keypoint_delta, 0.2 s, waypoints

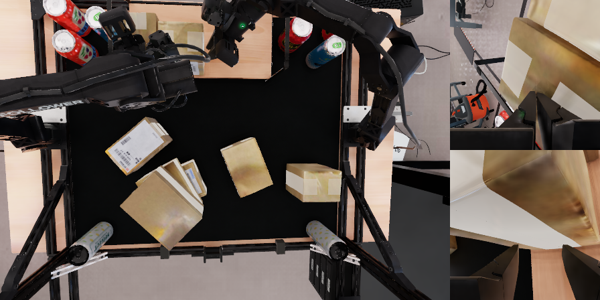R 2 635 205, -62 69 -38, 3 50 86, 34. L -159 558 202, -19 66 73, 26 75 -61, 0. Camera 751, 7 99 -8, 100 -7 0

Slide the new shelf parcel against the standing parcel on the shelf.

R494500502501498495501503502 L500501502498503496498504496
